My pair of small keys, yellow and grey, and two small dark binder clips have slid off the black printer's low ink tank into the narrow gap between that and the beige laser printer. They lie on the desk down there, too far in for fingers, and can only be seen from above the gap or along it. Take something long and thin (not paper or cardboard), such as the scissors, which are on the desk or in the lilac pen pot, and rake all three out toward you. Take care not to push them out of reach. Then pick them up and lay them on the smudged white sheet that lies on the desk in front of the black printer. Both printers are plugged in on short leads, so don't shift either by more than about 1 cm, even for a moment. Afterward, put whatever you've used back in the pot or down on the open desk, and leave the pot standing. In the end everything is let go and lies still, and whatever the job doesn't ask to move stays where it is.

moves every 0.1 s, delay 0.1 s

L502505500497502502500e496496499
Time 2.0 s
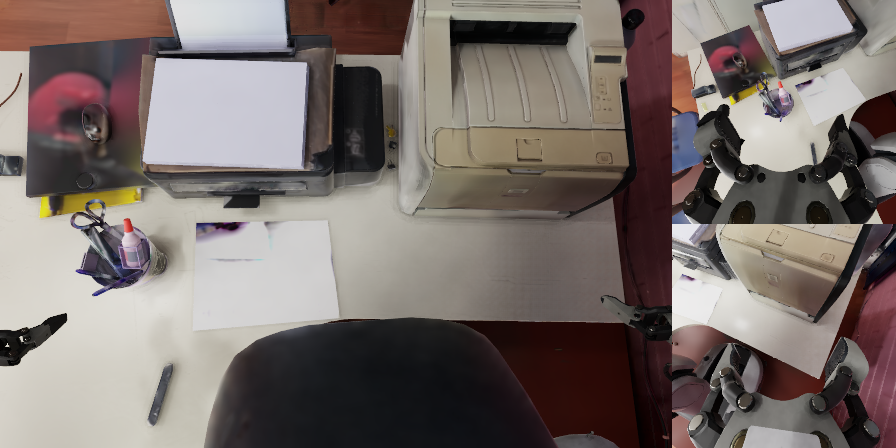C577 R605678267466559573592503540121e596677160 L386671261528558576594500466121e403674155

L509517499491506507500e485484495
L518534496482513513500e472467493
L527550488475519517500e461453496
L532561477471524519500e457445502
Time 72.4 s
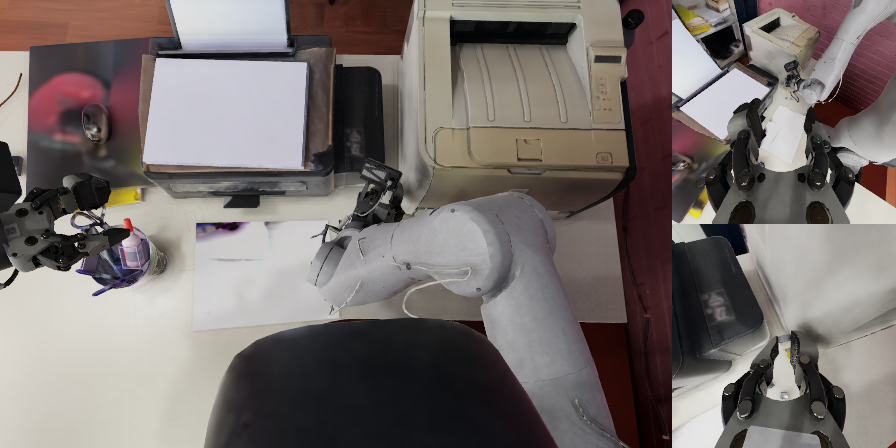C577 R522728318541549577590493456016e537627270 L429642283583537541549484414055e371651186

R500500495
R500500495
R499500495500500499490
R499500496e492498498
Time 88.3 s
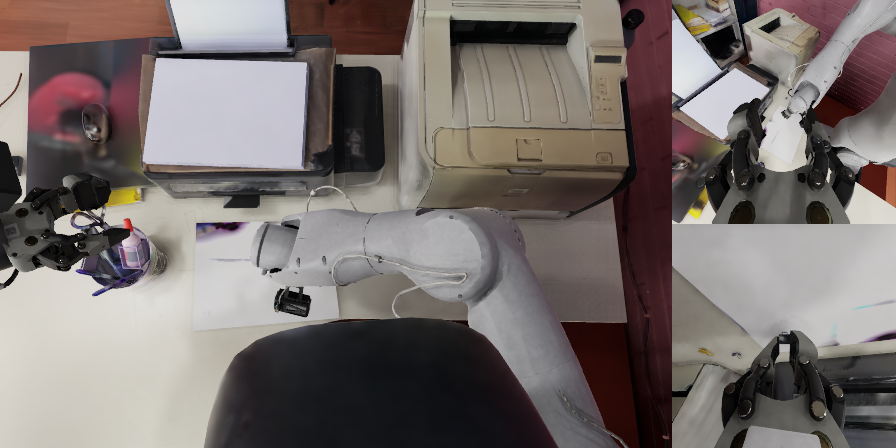C577 R477749290502599517402498522014e533635268 L429642283583537541549484414055e371651186

hold
R500504500
R500507501
R500509500
R499508499
R499505499
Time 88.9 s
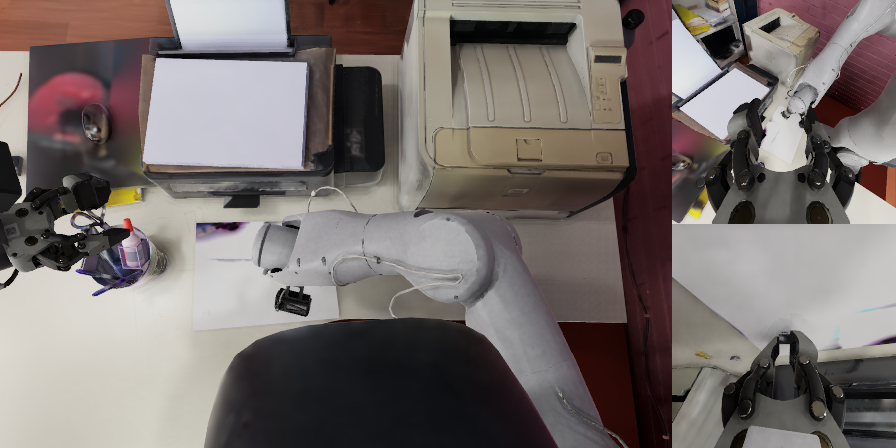C577 R478752290502599517402498522014e532636268 L429642283583537541549484414055e371651186

R499502499500500500520
R500500500500500500520
R500500500500499500516
hold
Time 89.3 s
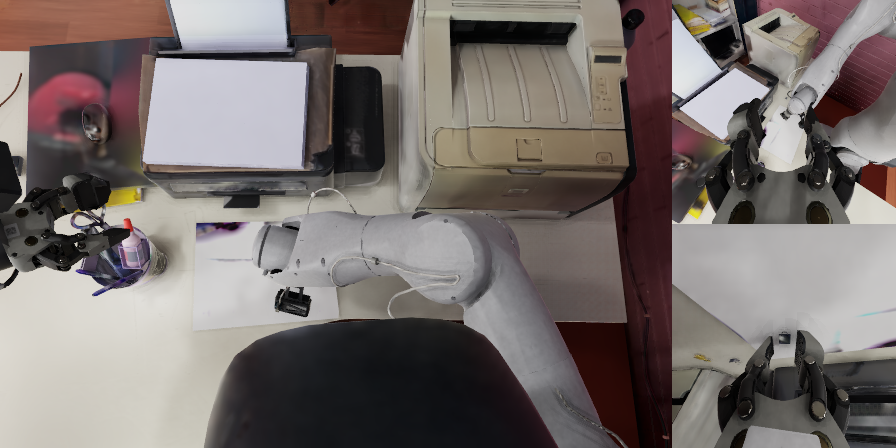C577 R477753290502599517402498522031e532637268 L429642283583537541549484414055e371651186

hold
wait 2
R500494500
R500488500
R500484501
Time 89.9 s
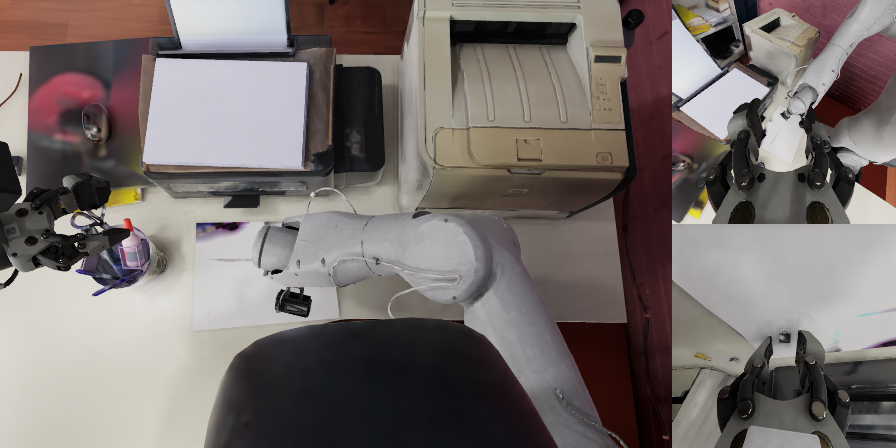C577 R477751289502599517402498521032e532636268 L429642283583537541549484414055e371651186

R500484502
R500488501
R500495501
hold
